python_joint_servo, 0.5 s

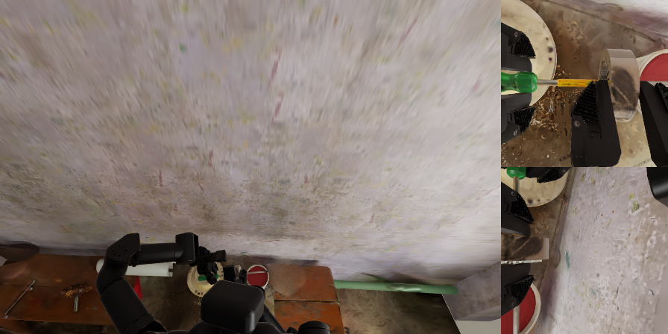R joints -2 -5 47 -124 -48 56 -78, 359 39 161, 74 0 -67, 10 -99 11, 35. L joints 79 132 55 -115 62 42 -22, 351 149 120, -6 -29 -96, -99 -10 10, 26. Camera -65 -45 1390, 69 2 -73, 4 -100 0
right.servo_j([-0.041, -0.093, 0.820, -2.167, -0.838, 0.984, -1.356])
right.gripper.move(0.035)
left.servo_j([1.382, 2.311, 0.952, -2.011, 1.082, 0.741, -0.383])
left.gripper.move(0.026)

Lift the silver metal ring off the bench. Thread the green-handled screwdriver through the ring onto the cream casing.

right.servo_j([-0.035, -0.127, 0.856, -2.088, -0.773, 0.882, -1.286])
right.gripper.move(0.000)
left.servo_j([1.455, 2.373, 0.968, -1.948, 1.090, 0.714, -0.346])
left.gripper.move(0.000)
